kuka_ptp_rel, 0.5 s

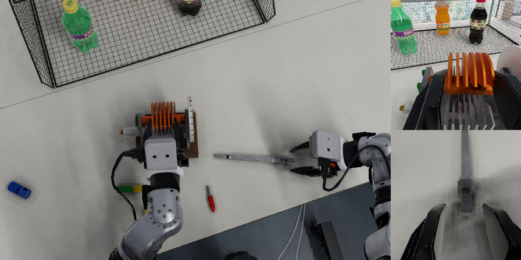R joints -38 -58 32 47 35 -20 83, 281 -214 26, 18 78 -59, 97 -23 -1, 35. L joints -32 14 -25 -27 -35 45 47, 363 33 135, 98 -10 -17, -11 -99 0, 38. Camera 87 22 917, 31 -5 -95, -17 -99 0

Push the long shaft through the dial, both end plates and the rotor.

R: PTP_REL {A1 -0.52, A2 3.12, A3 0.63, A4 1.59, A5 -0.62, A6 -0.99, A7 -1.72}
R: GRIP(34.1)
L: GRIP(0.0)
